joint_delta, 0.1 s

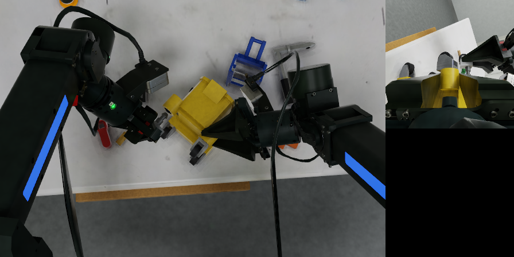R joints 12 130 77 -14 -65 46, 399 -2 121, -2 92 -39, 35 37 86, 28. L joints -8 139 115 -76 29 35, 413 103 115, -21 -47 -86, 59 63 -50, 20. Camera 261 33 759, 24 -1 -97, -2 -100 0

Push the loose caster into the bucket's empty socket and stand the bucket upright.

R500500500500500500472 L498525541483510505480
